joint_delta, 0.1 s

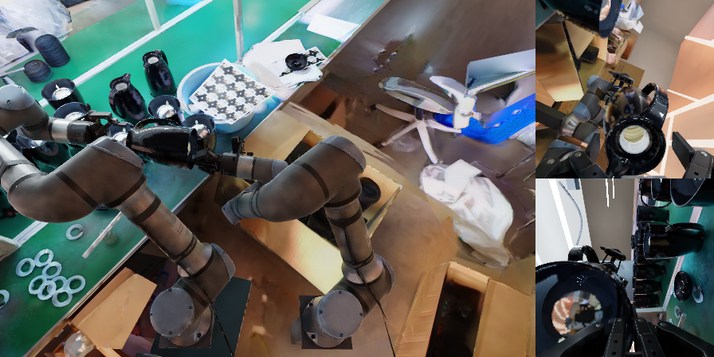R joints -49 -126 -115 61 130 90, 453 234 266, 14 99 0, 0 0 -100, 6. L joints -37 -129 -58 -169 57 63, 485 410 329, -6 -100 -6, 41 -8 91, 88. Camera -100 -11 1082, 51 -2 -86, 1 -100 2

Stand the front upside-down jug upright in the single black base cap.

R500500500500500500494 L491538445521494508500
